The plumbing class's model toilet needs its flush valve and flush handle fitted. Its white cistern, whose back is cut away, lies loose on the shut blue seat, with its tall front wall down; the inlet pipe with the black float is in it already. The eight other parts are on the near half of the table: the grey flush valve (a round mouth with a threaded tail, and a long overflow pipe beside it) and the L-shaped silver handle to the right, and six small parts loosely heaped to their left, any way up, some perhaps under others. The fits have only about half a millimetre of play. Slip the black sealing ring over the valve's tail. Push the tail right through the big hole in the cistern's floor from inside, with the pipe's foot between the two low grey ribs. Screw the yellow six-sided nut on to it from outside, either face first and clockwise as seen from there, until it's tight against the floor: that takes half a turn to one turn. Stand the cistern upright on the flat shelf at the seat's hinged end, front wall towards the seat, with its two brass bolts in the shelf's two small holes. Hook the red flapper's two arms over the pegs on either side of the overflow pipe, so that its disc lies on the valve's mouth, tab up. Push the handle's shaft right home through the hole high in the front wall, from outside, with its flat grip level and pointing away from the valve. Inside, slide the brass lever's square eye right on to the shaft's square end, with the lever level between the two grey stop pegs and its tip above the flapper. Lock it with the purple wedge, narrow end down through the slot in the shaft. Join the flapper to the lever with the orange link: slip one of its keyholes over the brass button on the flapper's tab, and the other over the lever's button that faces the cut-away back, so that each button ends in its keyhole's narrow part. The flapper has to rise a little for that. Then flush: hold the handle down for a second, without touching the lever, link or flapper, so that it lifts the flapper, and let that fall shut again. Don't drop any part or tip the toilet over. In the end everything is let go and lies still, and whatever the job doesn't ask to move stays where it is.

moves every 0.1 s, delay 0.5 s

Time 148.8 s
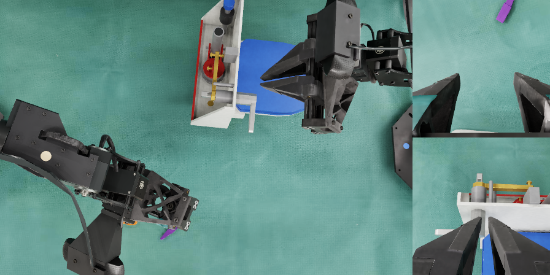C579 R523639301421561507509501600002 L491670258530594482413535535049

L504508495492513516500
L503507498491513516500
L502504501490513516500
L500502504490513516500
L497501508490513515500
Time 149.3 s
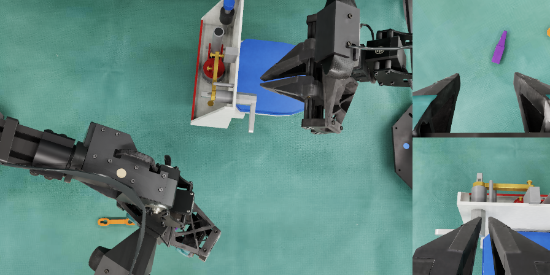C579 R523639301421561507509501600002 L493676248496596472417512554049

L495500510490513513500
L497503508493508509500
L498505505496503504500
L499505503
L499504503499501501500
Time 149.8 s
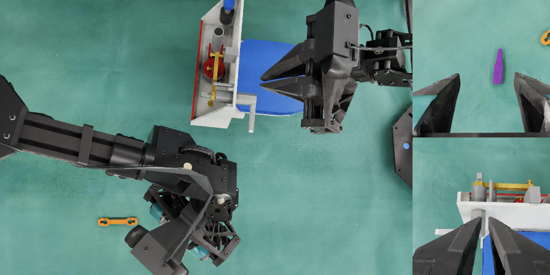C579 R523639301421561507509501600002 L494680247469588464427502568049

L497505504
L497505504
L498505504
L497504504
L496502504
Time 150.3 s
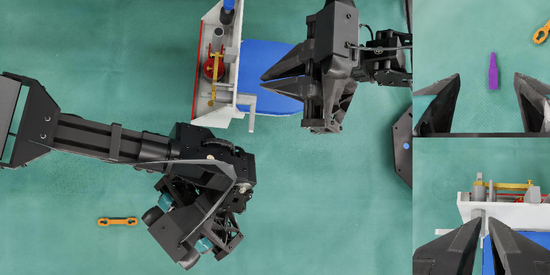C579 R523639301421561507509501600002 L493684248458582462433501574049

L496499504
L497498504
L497498504
L498498504
L498498503
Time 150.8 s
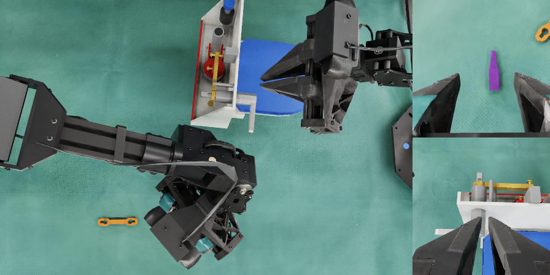C579 R523640301421561507509501600002 L494687248458582462433500574049

L499498502
L500498500
L500497500
L501498500
L501498500
